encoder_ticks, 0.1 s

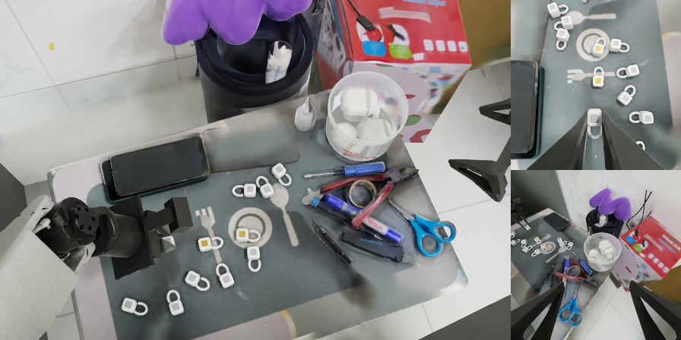R joints 41 -28 -25 134 -17 -36 37, 363 -319 199, 71 44 -55, 53 -85 0, 89. L joints 46 56 -79 -104 14 22 50, 448 114 56, -8 -50 -86, -98 18 -1, 18. Camera 175 94 984, 32 -15 -93, -43 -90 0
2515,1730,1766,3571,1851,1634,2464,89,2576,2681,1151,864,2207,2300,2620,18

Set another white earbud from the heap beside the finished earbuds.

2514,1729,1765,3571,1853,1633,2461,89,2575,2672,1151,864,2208,2315,2618,9
